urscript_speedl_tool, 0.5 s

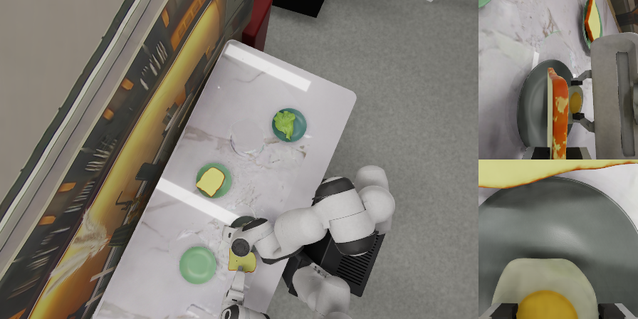R 27 1297 -214, 8 100 3, -96 7 26, 53. L 2 1233 -366, 21 59 78, 15 -81 57, 9. Camera 1361, 0 99 10, 100 0 0

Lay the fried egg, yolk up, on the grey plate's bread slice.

speedl(in_tool([0.000, -0.001, -0.001, 0.00, 0.00, 0.00]), a=5) # right
rq_move(87) # right
speedl(in_tool([0.000, 0.000, 0.000, 0.00, 0.00, 0.00]), a=5) # left
rq_move(221) # left
